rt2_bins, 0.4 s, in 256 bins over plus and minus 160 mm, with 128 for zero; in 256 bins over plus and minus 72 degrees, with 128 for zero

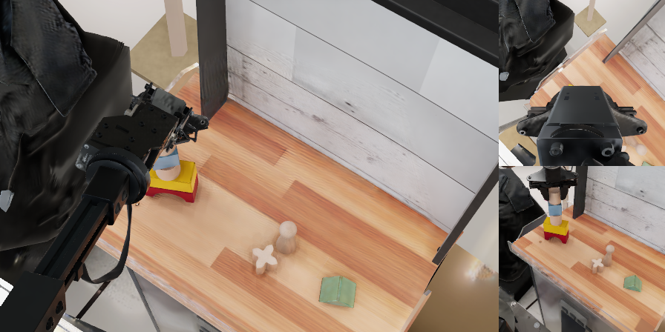R 280 115 142, 31 29 -91, 72 -69 3, 28. Camera 13 -169 869, 36 23 -90, 54 -84 0

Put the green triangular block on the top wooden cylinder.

0 128 129 140 128 128 129 0
